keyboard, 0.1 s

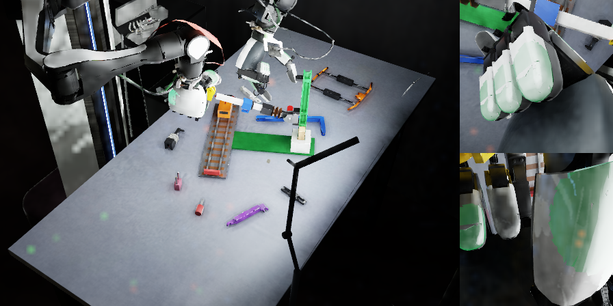R -54 868 1116, 65 55 53, 42 -84 34, 45, tips 33 107 74, 35 38 80, 22 75 8, 38 73 -4, 53 71 -16. L 132 882 1151, 62 77 -14, -78 60 -15, 66, tips 23 -118 81, 24 -27 85, 19 -74 16, 36 -73 4, 52 -73 -7. Camera 1044, 0 70 71, 100 0 0

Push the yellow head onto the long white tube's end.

R> d2 r1 s1 x17 L> z5
